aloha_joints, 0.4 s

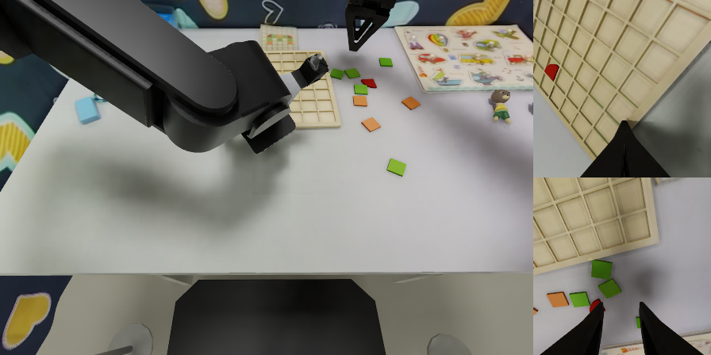R joints -101 23 115 -63 -98 40 72, 658 -142 61, 0 1 -100, 97 -24 -1, 34. L joints 98 -14 -122 128 75 65 -60, 494 39 19, 53 -1 -85, -71 -55 -44, 0. Torso joints 179. Base. Camera 217 25 320, 49 0 -87, 0 -100 0
[1.710, -0.251, -2.128, 2.230, 1.308, 1.138, -1.045, 0.00, -1.761, 0.404, 2.014, -1.096, -1.707, 0.696, 1.255, 0.34, 0.179, 0.000, 0.000, 0.000]

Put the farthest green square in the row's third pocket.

[1.703, -0.259, -2.125, 2.219, 1.317, 1.135, -1.049, 0.00, -1.732, 0.450, 2.016, -0.982, -1.612, 0.929, 1.197, 0.35, 0.179, 0.000, 0.000, 0.000]
